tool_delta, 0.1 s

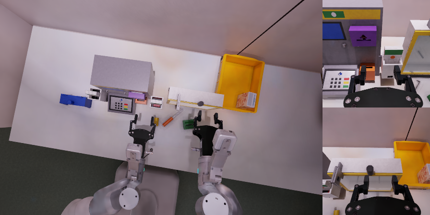R 148 554 -5, 13 50 86, 99 0 -15, 45. L -65 636 -16, 13 30 95, 99 0 -13, 52. Camera 812, 0 100 5, 100 0 0

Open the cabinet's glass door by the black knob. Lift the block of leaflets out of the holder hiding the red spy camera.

R500500500500500500501 L500500500500500500501
